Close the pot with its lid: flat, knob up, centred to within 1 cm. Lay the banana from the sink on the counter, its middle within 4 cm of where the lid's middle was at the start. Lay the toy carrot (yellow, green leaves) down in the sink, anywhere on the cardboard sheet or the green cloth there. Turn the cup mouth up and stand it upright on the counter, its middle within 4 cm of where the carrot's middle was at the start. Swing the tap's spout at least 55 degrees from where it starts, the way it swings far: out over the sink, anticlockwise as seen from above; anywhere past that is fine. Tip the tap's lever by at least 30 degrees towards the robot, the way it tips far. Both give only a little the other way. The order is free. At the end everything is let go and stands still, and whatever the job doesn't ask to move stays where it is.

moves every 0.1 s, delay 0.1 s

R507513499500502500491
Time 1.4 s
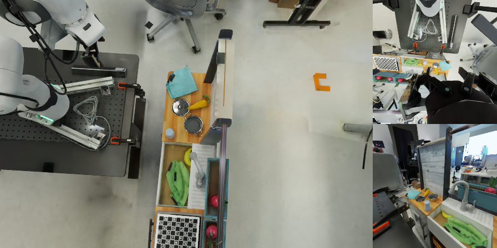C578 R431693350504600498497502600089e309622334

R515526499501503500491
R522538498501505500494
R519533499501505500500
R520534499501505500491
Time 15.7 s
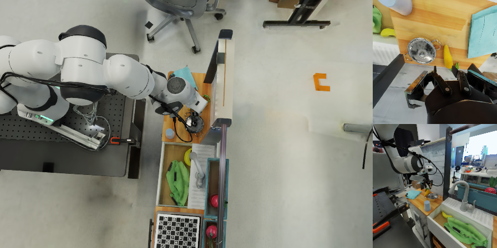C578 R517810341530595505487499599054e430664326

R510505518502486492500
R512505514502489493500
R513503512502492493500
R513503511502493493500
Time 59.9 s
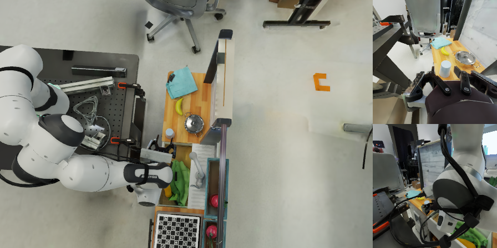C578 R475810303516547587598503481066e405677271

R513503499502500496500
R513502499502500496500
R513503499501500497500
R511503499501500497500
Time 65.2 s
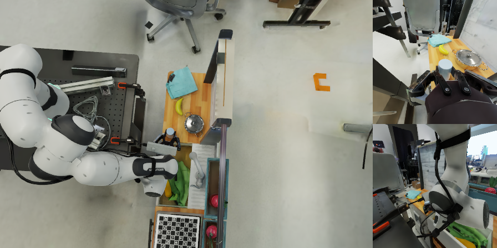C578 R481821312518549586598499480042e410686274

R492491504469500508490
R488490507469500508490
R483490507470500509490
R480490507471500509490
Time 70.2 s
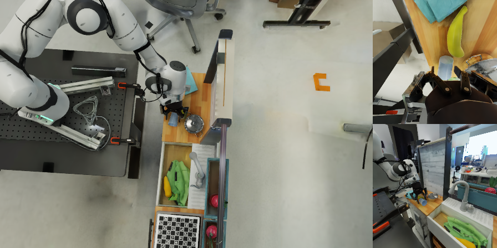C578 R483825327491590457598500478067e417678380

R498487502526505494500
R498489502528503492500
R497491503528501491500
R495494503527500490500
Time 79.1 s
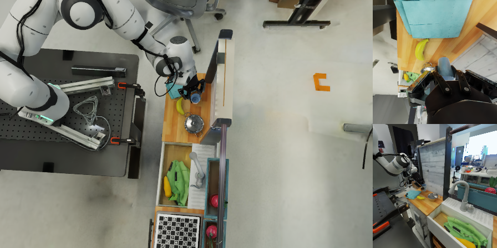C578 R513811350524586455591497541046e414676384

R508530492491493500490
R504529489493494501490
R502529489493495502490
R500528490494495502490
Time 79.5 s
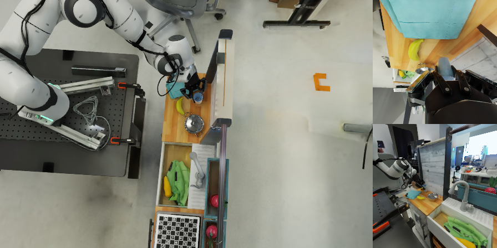C578 R516814351530581449589496546046e411685389

R498529491495495502490
R496530491495496502490
R496530491495496502490
R496528491496496503490
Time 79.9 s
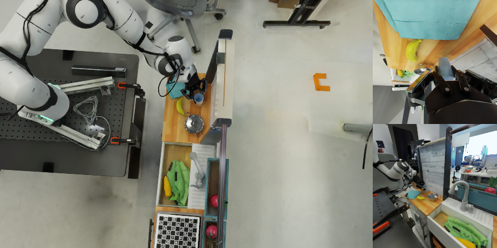C578 R517815351531579447588497547046e410688390

R496525490496496503490
R495523490497497503490
R495522490497497503490
R495522490498497504490
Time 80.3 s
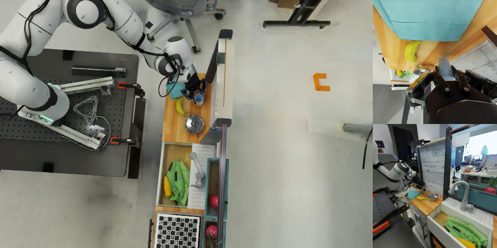C578 R518817351533578446588496548046e410691390

R494522490498497504490
R495520492499498504490
R497516495500498503490
R499510499
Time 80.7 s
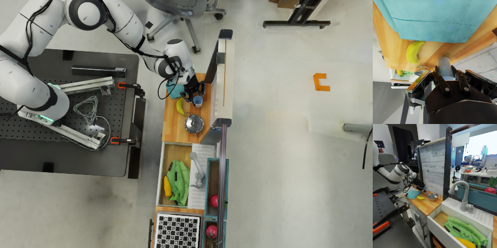C578 R516820348532577445587500549046e410693390

R501504502
R501501503
R499501504
R498501503
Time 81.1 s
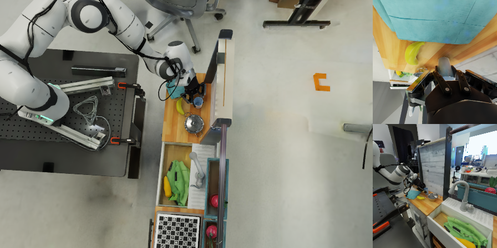C578 R517822348532577445587500550046e411694389

R497501503
R497501503
R497501503501500500522
R497501503501500500523
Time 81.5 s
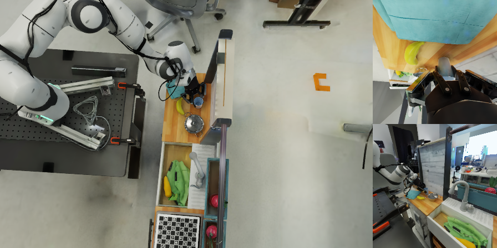C578 R517822348532577445586501550046e411694389

R497501502501500500523
R499498500501501500515
R502495497500501499506
R502494496
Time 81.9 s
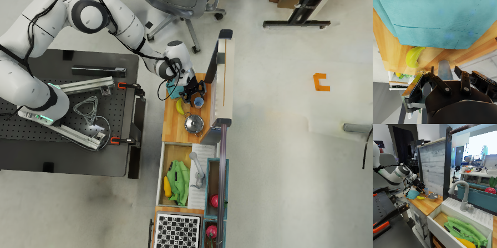C578 R516824349531578446586501551069e411694389

R502494497
R501495497
R500496498
R499498498
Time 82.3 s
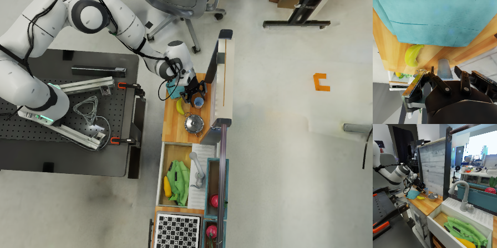C578 R517823349531578446586500550068e412694389

R498499498
R498499498
R495485504
R492472511
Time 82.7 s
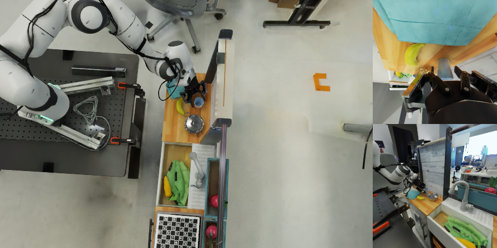C578 R517822348531578446587500550068e411693389

R490457514501499500500
R488448514
R491441499505496501480
R495437484509493501480
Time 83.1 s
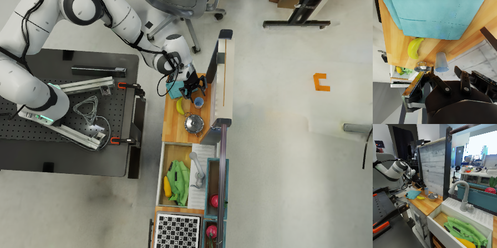C578 R516811352533578446586498551067e409685391

R498435470512491501466
R500435462514490501476
R499436459515490501471
R497439461516490501480
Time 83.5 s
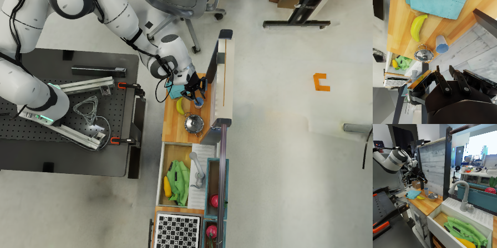C578 R518793342539581456581492558033e410667385

R493443461517492500480
R490446460517493499489
R488454462514495498485
R487461465512497498494
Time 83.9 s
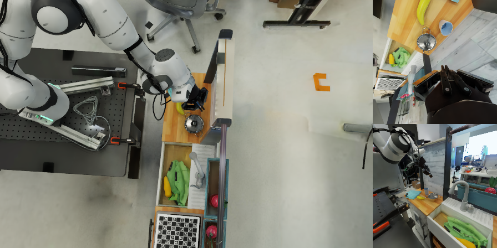C578 R518777327542586471578482560008e414647364

R486468468511499498495
R486475469510500498500
R486479466509501497500
R486480463508501497500
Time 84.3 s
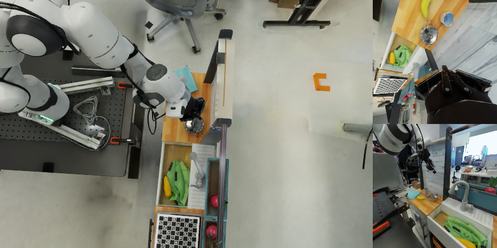C578 R515768314545587480578473557003e412636345

R485482461507502497490
R484483460507503497498
R484484459507504497498
R488489472505502498500
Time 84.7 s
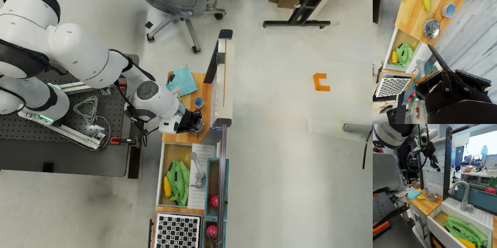C578 R511763301547587484579466552001e408631330

R489490471505503498500
R490491470505503499500
R489491464506504499500
R490494455505504501500
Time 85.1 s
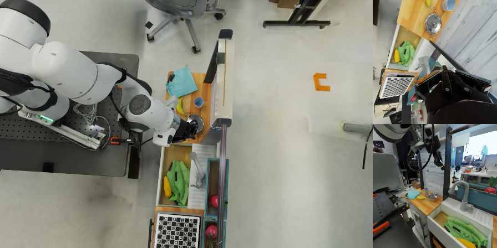C578 R508760293549586487579462548001e404628320

R492497451504504503500
R494501451504504506500
R509513465500502512500
R524525477497500518500
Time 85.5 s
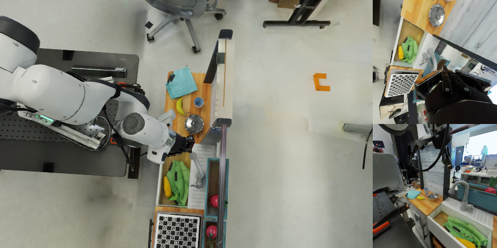C578 R504758277548587488582461542001e399628308

R528526490497499515500
R535534498495498516500
R534541498494499517500
R530540495493500515500
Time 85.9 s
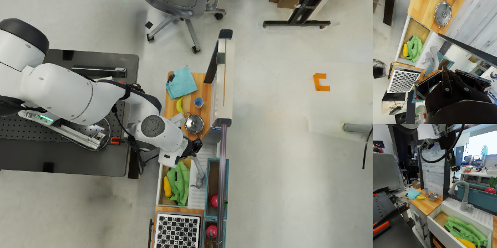C578 R509762276535593487585475546001e404631309

R528540492494501511500
R523539489496502508500
R518536487497502506500
R514530486497503505500
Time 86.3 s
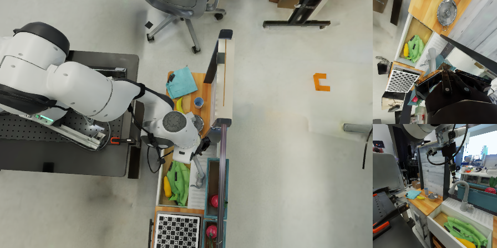C578 R515769278527595484586484548001e411637312

R511526487497503504500
R510523489497503503500
R509522491498503503500
R508521492498503503500
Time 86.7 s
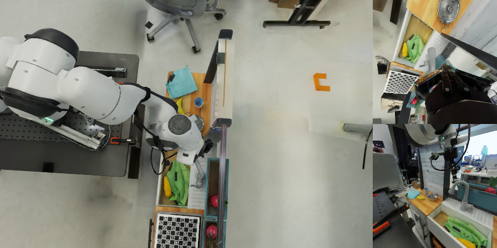C578 R518775276525595483586485549001e415642311

R508521492498503503500
R508521492498503503500
R508520492498503502500
R506518492498503502500
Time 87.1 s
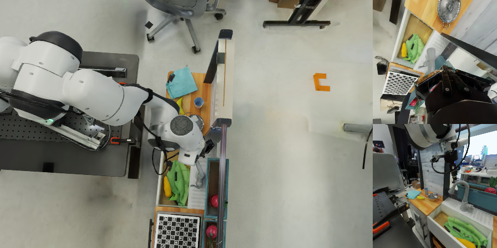C578 R519777276525595483586486548001e417644311

R505515492498503502500
R505513492498503502500
R505511492498502502500
R505511492498502502500
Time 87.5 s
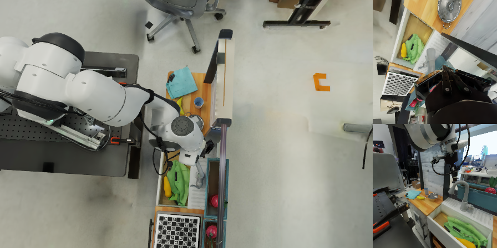C578 R519779276525595483586486548001e418646311

R504511493498502502500
R503511494498502502500
R503508496
R502504498
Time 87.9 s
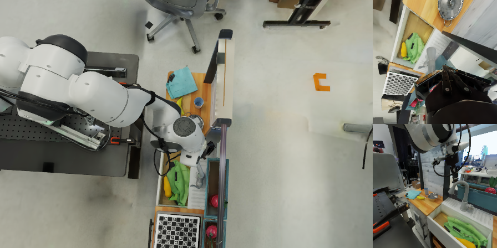C578 R520781274524595482587487547001e419648311

hold
hold
R498498500
R498498500
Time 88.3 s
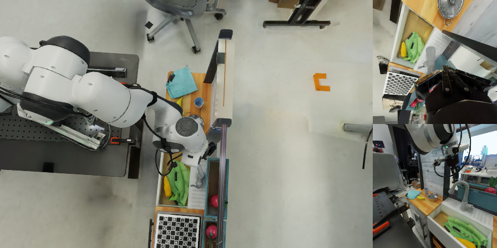C578 R521782274523595481588488547001e420649311

R498499501
R498499501
R498499501
R498499501
R498499501
R498499501
R498499501
R498499501
R498499501
R498499501
R498499501
R498499501
R486499500
R475498499
R467498495
R464496491
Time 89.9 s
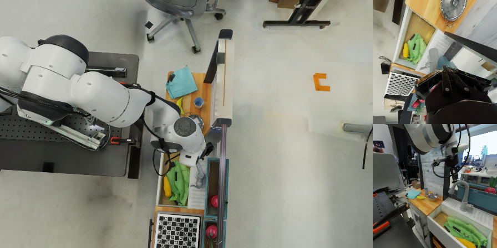C578 R518783274521596481588490547001e419648311

R465496485
R466496481
R471496475
R475495471500498497500
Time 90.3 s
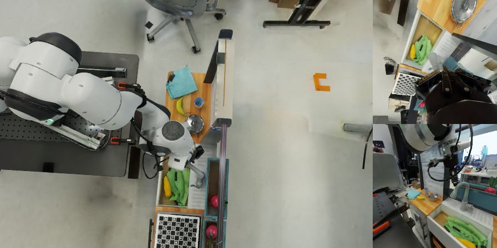C578 R506783270520596481589491545001e415643309

R481495468500498497500
R486496467500498497500
R494496478500498497500
R501497489500497497500
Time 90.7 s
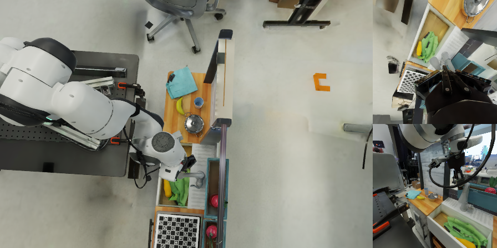C578 R499783261519596480589491545001e413641305

R504483503501497497500
R505469512501497496500
R498460516501498497518
R489455518501498498518
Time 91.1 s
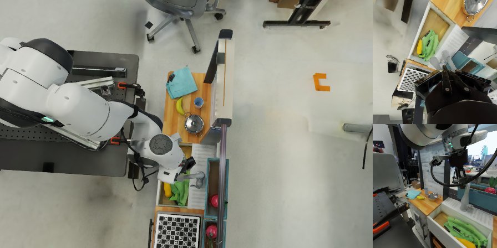C578 R499779259521596480588490546002e410639305

R481460518501499499532
R477466518501499500523
R475472517501499500533
R475475517501499500524
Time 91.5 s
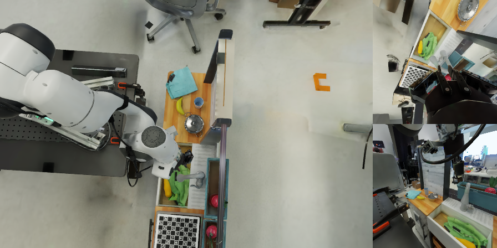C578 R495768263522595481588489546034e403631308

R477475517500499500533
R478475517500499500524
R478474517500499500534
R478473515500500500525
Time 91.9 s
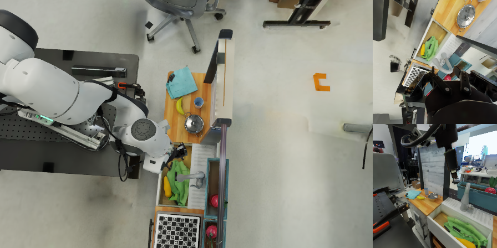C578 R489763268522596481588489547065e397625311

R484479510500500499516
R491485506500500499508
R496491502
R500495500
